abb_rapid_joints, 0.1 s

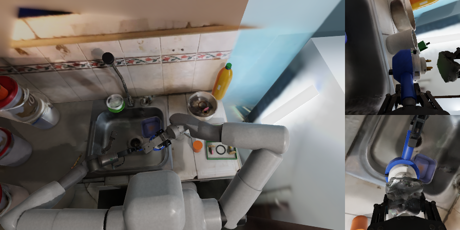R joints 133 30 -120 -115 55 29 43, 345 6 354, 15 33 -93, 82 49 31, 52. L joints -93 85 128 -117 -130 23 -26, 337 120 274, 33 -90 -26, -15 -33 93, 24. Camera 42 -45 1238, 45 -2 -89, -8 -100 -2
T_ROB_R: MoveAbsJ [132.5,30.4,-120.3,-114.9,55.0,28.6,42.9], vmax, fine, tool0;
T_ROB_R: g_MoveTo 52.5;
T_ROB_L: MoveAbsJ [-93.2,84.9,127.5,-117.0,-130.4,22.5,-26.3], vmax, fine, tool0;
T_ROB_L: g_MoveTo 24.0;

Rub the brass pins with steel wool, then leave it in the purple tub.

T_ROB_R: MoveAbsJ [131.5,29.6,-120.5,-114.5,54.9,28.8,42.0], vmax, fine, tool0;
T_ROB_R: g_MoveTo 11.9;
T_ROB_L: g_MoveTo 0.0;
